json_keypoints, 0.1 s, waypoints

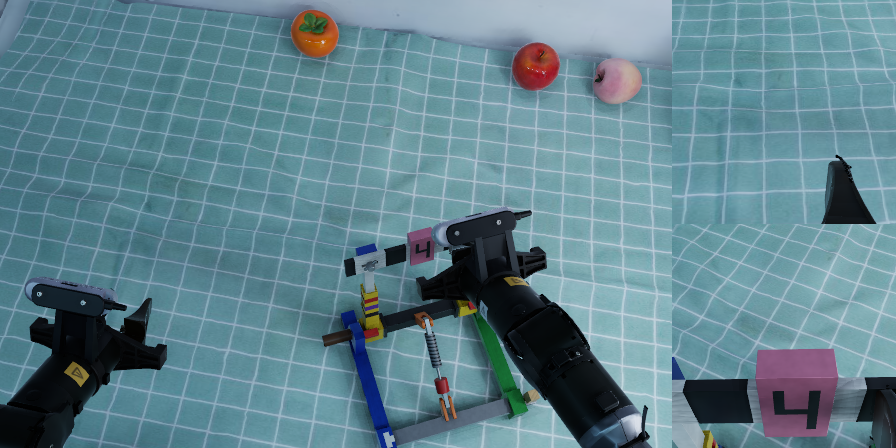R 343 -91 238, 68 31 -66, 41 -91 0, 1. L 211 280 237, 79 -5 -61, -6 -100 0, 39. Camera -5 3 1022, 41 6 -91, 15 -99 0
{"right": {"points": [261.2, -127.7, 317.2, 339.0, -81.1, 237.9, 347.7, -100.5, 237.8]}, "left": {"points": [115.8, 285.8, 310.3, 208.8, 250.6, 237.0, 212.5, 309.2, 237.0]}}

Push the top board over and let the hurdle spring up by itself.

{"right": {"points": [333.9, -96.1, 315.4, 394.2, -56.5, 219.0, 403.2, -76.3, 218.9]}, "left": {"points": [115.5, 285.6, 310.5, 208.6, 249.8, 237.3, 212.4, 309.4, 237.3]}}
